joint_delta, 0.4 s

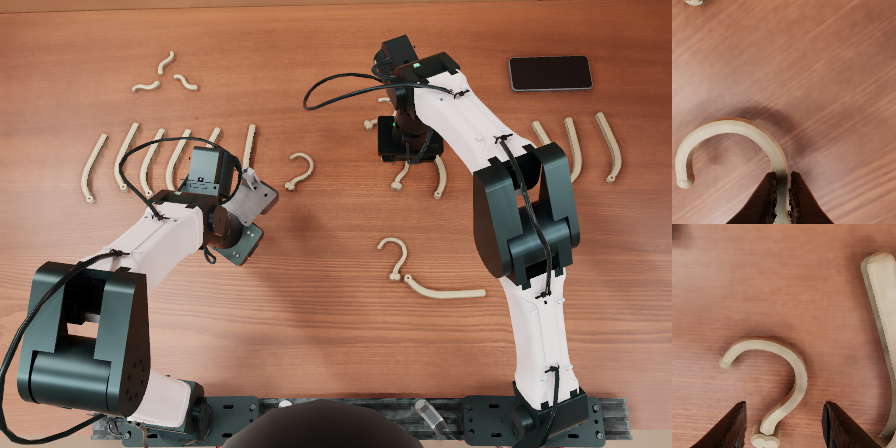R joints 22 135 109 -62 -1 22, 425 -81 39, 1 3 -100, -1 -100 -3, 38. L joints -9 95 46 -29 5 28, 289 192 26, 17 -12 -98, -59 -81 0, 7. Camera 13 11 930, 31 3 -95, 0 -100 -3

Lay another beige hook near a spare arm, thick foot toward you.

R493522520492515455501 L503487495513512510493
